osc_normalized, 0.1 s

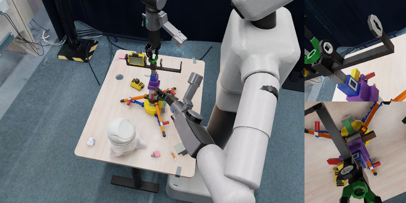R 359 -77 405, 1 1 -100, 48 88 1, 32. L 291 35 298, 48 -78 -41, -80 -20 -56, 40. Camera 214 696 1121, 11 -59 -80, -98 -19 0

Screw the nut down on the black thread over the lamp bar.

[0.001, -0.003, -0.003, -0.003, -0.006, 0.318, 0.05, 0.000, 0.000, 0.000, 0.000, 0.000, 0.000, -0.15]
